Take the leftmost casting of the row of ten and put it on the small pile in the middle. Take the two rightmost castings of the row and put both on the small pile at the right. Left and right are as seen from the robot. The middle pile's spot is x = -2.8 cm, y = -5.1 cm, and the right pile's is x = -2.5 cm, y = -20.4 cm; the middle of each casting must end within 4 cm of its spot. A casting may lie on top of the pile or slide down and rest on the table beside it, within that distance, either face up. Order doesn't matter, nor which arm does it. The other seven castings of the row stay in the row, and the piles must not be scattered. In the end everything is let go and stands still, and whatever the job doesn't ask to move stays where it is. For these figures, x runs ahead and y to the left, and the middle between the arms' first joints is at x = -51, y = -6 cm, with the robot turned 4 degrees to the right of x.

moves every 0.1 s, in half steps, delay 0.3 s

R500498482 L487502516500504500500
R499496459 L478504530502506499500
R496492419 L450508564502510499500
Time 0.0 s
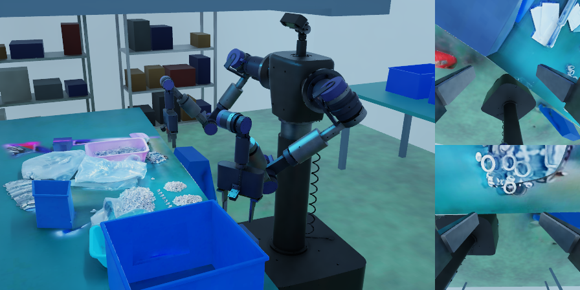C520 R440703798502600499468502595089e490688824 L517687577495600498413497549090e546677625

R497490384 L427512589500510497500
R498486362 L415516607500514497500
R497486358500498503500 L414516611502516499500
R497488355 L412518610502516499500e500488540
R497488355 L412518610502516496500e500494506
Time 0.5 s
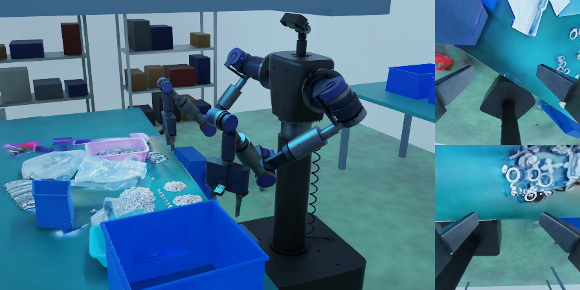C520 R439703782503600500469501595089e488686813 L504690592496600498417498555090e545675635

R497488355 L412518607500516497500
R497490355 L416522604500516497500
R498492357500496503500 L416524604500516497500
R501494360 L414524603500516497500
R501498381 L428526585500514497500
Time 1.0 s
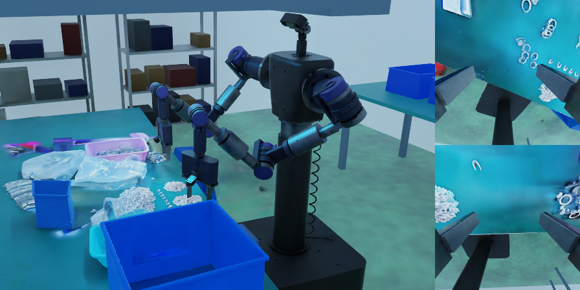C520 R438701746502600501469500595089e487679788 L480695622498600500425498566090e544671645

R501504399 L441526569500512497500
R501508433 L461524541500510497500
R503508461 L479520518499508498500
R501502480 L493510504e493502474
R502498490e495500504 L499502496e496504474
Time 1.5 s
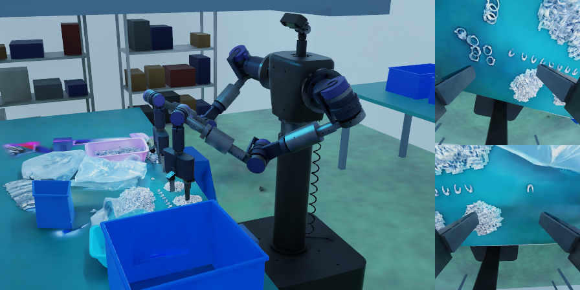C520 R437703718501600502468499595089e487669770 L462702646499600500435499576090e538665645

R503496492e495502504 L502500490
R503494492 L502500493
R501494492 L500500494
R501494492 L500500494
R502496496 L500500494
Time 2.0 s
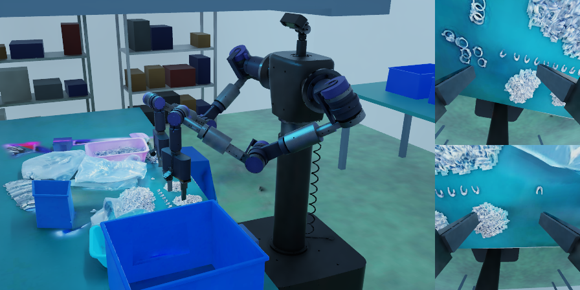C520 R437705715501600502468499595089e488668769 L459703649499600500437500578090e537664642

R502498496
hold
hold
hold
hold
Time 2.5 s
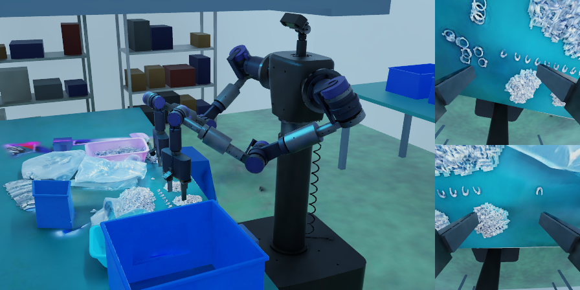C520 R437704715501600501467499595089e487668769 L459703648499600500437500578090e537664642

R488504510500492503460 L497508497500526500460
R479510521500484503460 L496518493501550502460
R456524541500478500460 L494538484501566502460
R438536556500474500469 L495556478500576500469e504518428
R442544552501474502481 L496554483500574500481e503514426
R454548542501476502493 L498550486499570498493
R476540524500484500500 L498536491499546498500
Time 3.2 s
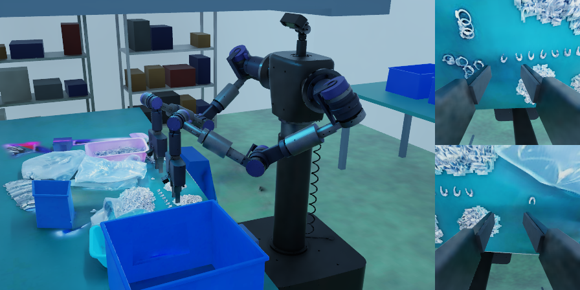C520 R431707720500600500455500589035e484669774 L458708646499600501473499596037e537666636

R489528509500492500500 L500522497500524500500
R497514503 L500510500500510500500
R498504501 Le498498486
Le498498486
hold
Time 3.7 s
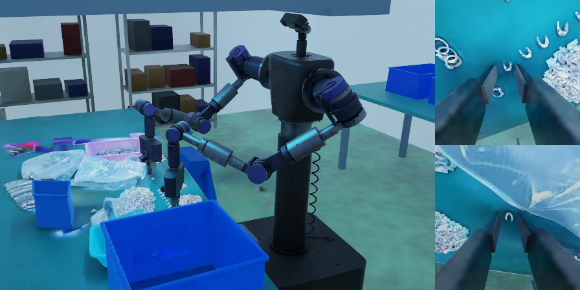C520 R422716727499600500442499581023e480672782 L458718644500600501517499599026e538668626

hold
hold
R501504502500500497500 L498502501
R503506503 L497504503
R500508503 L497506503
R500508500 L498508501
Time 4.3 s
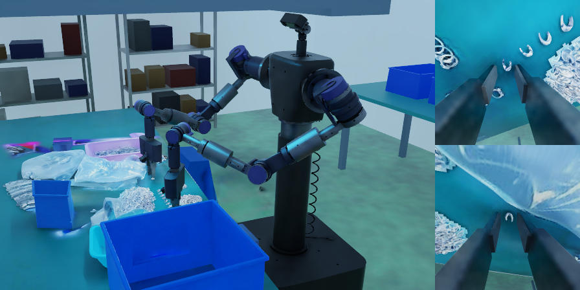C520 R423717727500600501442499581023e480672782 L458719644500600501518499598025e538668624

R500508500 L500508500e499498477
R500506500 L500508500e498498473
R500506500 L502506496
R500506500 L502504499
R500504500 L500506500
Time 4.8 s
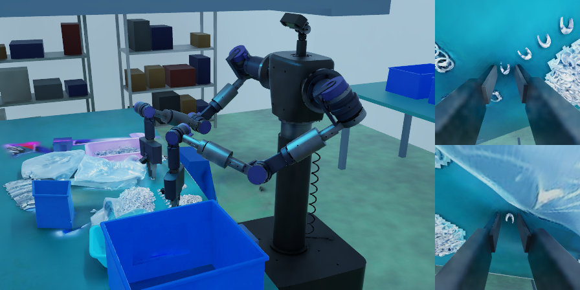C520 R423719727500600501441500581023e481672782 L458720645500600501518499598025e538668623

R500504500 L500506500
R500504500 L498506501e497496481
R500500500 L500500500
R500500500 L500500500500500500500
L500496513
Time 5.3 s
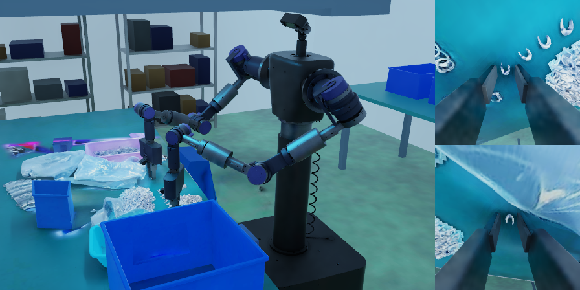C520 R423720727500600501442500581023e481673782 L458720645500600501517499598025e537668621

L500498506
hold
L500502497
hold
L500502497
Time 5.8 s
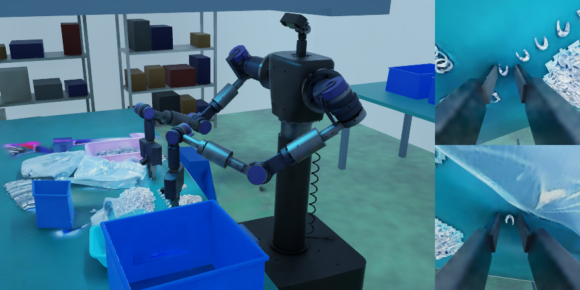C520 R423720727500600501442500581023e481673782 L457720646499600501517499599025e537668621

R500502500 L499502496
L500500494e497496479
L500500497e496494477
R500502500 L499502493
L500502494
R500502500 L500504497
R500504500 L500504500
R500500500 L500500500
R500500500 L500500500
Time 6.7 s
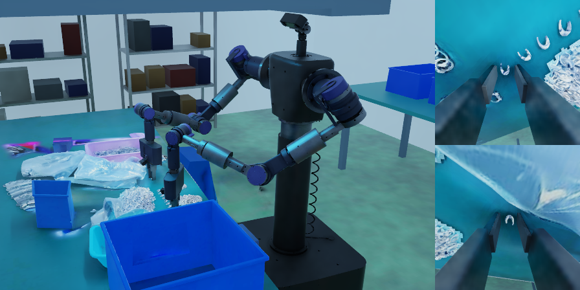C520 R423720727500600501442500581023e481673783 L458720645499600502517498599025e537667618

R501500502
hold
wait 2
R500502500500500500483 L500500500500500500482
R500502500500500500483 L500502500500500500482
R500502500500500500494 L500502500500500500494
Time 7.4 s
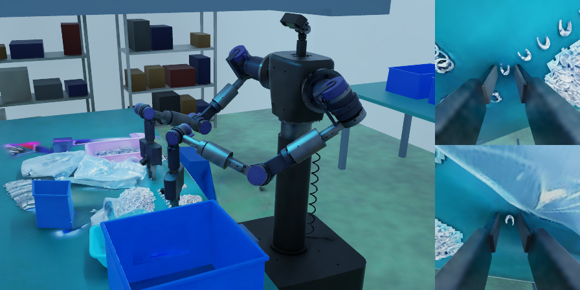C520 R423720727500600500442500581023e481673783 L458720645499600502517498599025e537667618

R500500500500500500495 L500500500500500500495
R500500500500500500495 L501500502500500500495
hold
R507482496 L502484506
R515464490 L505468512
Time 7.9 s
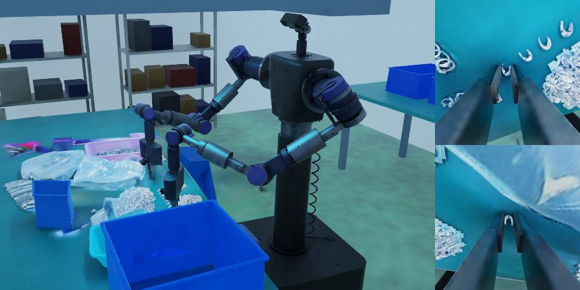C520 R423720727500600500442500581012e481673782 L457720645499600502517498599013e537667618

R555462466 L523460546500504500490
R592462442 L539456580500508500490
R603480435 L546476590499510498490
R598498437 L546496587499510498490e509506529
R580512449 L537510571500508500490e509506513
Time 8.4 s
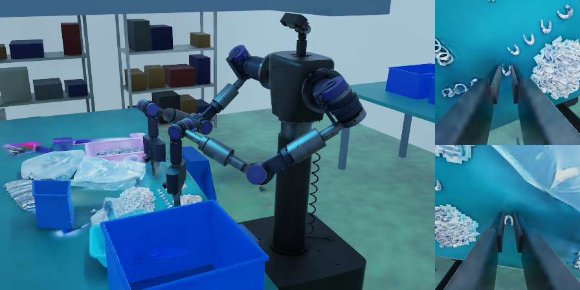C520 R430714723500600501442500581012e484673779 L461714650499600502518499598013e537667621

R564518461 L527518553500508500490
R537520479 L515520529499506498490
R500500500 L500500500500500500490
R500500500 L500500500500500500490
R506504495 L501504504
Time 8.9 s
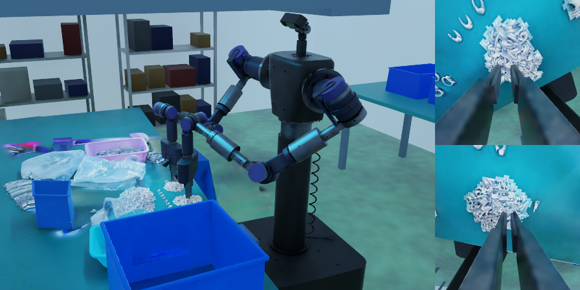C520 R451715710500600501441500581005e496675772 L470715668500600501526499597013e539669628

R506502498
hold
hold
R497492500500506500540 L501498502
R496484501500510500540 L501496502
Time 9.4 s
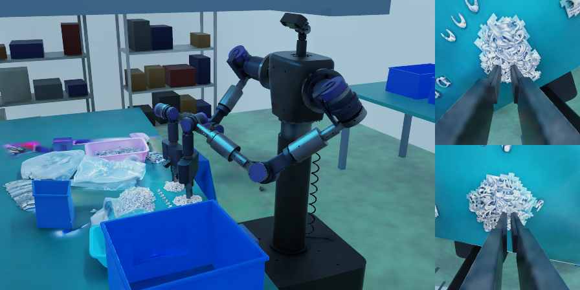C520 R451716709500600501441500581004e497676771 L470715669500600501526499597013e540669628

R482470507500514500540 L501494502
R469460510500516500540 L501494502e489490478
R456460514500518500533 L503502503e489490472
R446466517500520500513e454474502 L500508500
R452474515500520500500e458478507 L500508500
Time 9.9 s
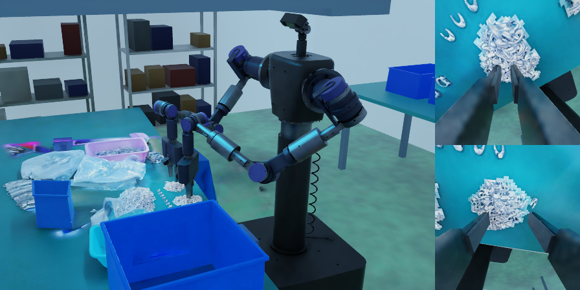C520 R450711710501600501448500585066e495674770 L471715670501600501527499596013e539669628

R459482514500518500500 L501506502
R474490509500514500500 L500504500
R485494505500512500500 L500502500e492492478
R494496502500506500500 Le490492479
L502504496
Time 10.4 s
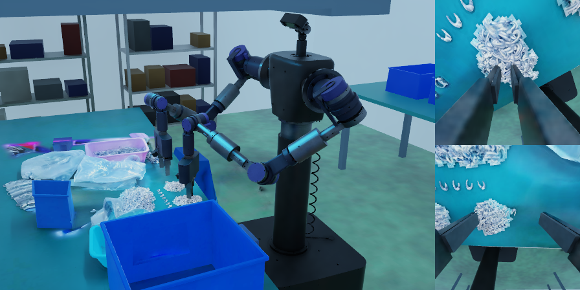C520 R439705713501600500463500593089e487669770 L471716670500600501527499596013e538668625

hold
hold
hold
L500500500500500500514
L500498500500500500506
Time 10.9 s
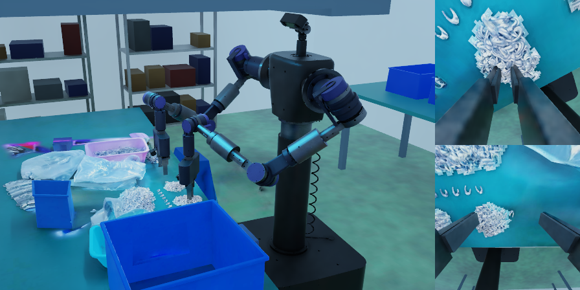C520 R438704714501600500467500594089e486668770 L471717670501600501526499596013e538667623

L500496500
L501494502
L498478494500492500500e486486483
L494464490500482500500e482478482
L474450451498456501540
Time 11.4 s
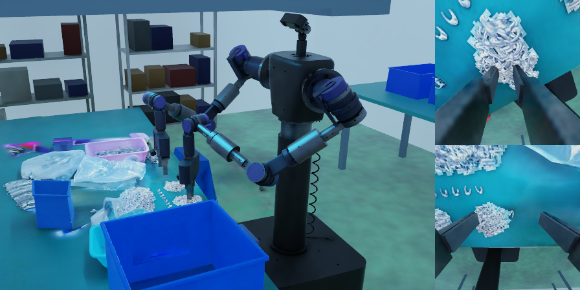C520 R438704714501600500467500594089e486668770 L471717670501600501527499596020e537667622

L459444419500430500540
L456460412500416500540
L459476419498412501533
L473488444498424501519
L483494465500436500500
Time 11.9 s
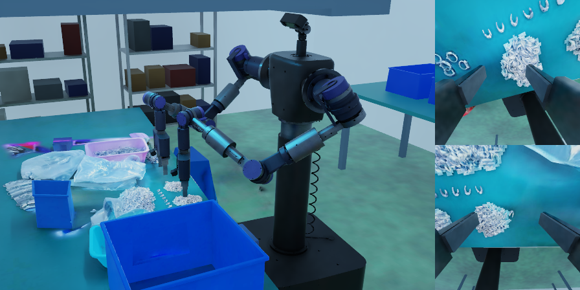C520 R438704714501600500467500594089e486668770 L465706659500600501486499599065e533663618

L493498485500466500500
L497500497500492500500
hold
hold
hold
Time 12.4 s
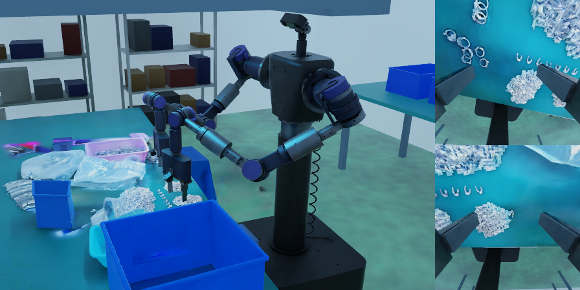C520 R438704714501600500467500594089e486668770 L460704647500600500437500577091e532661617

R503508503500504500460
R505516506500506500460
R510532512500508500460
R513546518500508500469
R510548515501508502482
R508542509501508502494
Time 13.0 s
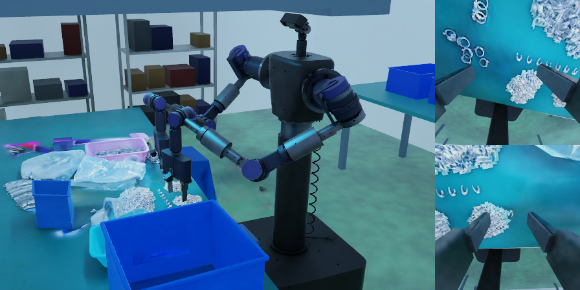C520 R438706715501600501470500595047e487670771 L460704647500600500437500577091e532661617

R504528505
R503518503500502500500
R501508502
hold
hold
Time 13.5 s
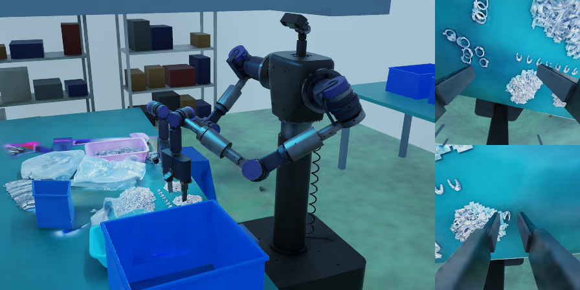C520 R440716718500600501475499597024e492675775 L460704647500600500437500577091e532661617

hold
R500500503506502500500
R500500506508502501500
R499502508513500502500
R499504511514500504500
R499504508513500502500
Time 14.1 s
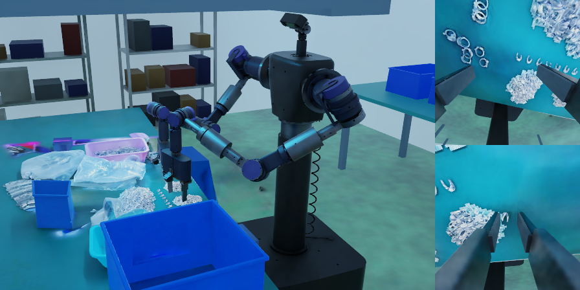C520 R440717719500600503477497597024e492675774 L460704647500600500437500577091e532661617

R500504506513500502500
R500500500507500502500
hold
hold
hold
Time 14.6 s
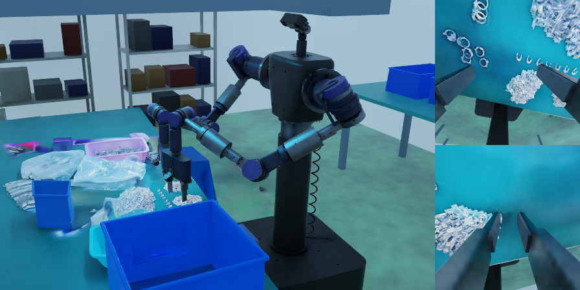C520 R439718721497599514477486596024e491673772 L460704647500600500437500577091e532661617

hold
R498502501
R498504501
R500506500
R500504500
R500504503
R498504504
R498504504
R497502505
R494502505e489502512
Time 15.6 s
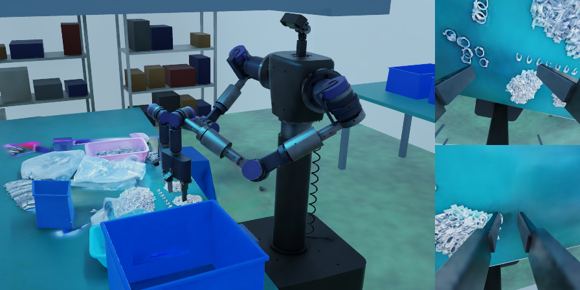C520 R440718721497599515477485596024e491673772 L460704647500600500437500577091e532661617

R495502504e489502512
R497500505
R498500504
R497500505
R497502505
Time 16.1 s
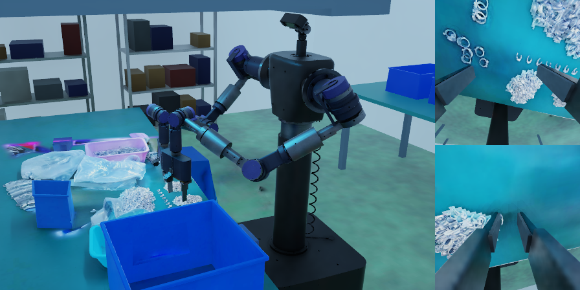C520 R439718721497599514477486596024e490673774 L460704647500600500437500577091e532661617

R498502504
R497500503
R495500504
R497502505
R498502504
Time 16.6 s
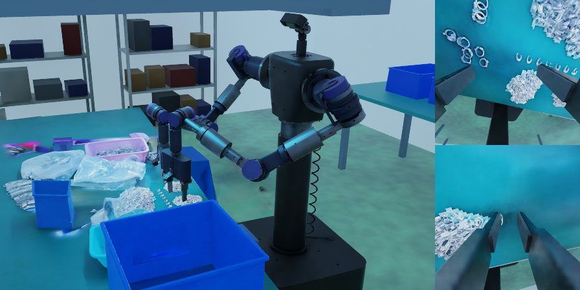C520 R438718722497599514477485596024e489673774 L460704647500600500437500577091e532661617

hold
R498500504
R497500505
R497502505
hold
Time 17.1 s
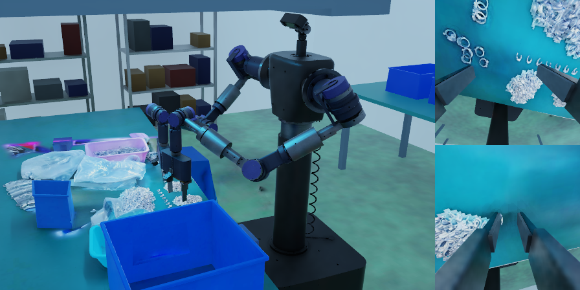C520 R438718723497599514477485596024e489674775 L460704647500600500437500577091e532661617

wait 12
R497500503
R497500505
R494500508
R494502511
R495498507
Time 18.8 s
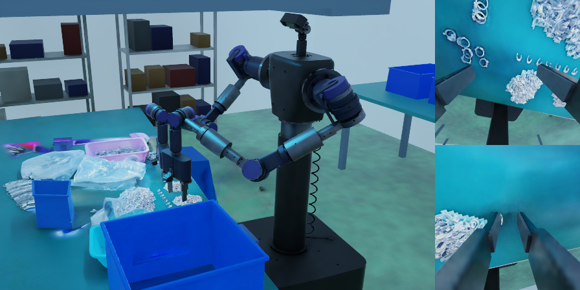C520 R437718724497599514477486596024e489674775 L460704647500600500437500577091e532661617

R500494503
R500490500
R500488500
R502492490492502499500
R506498479485504497500
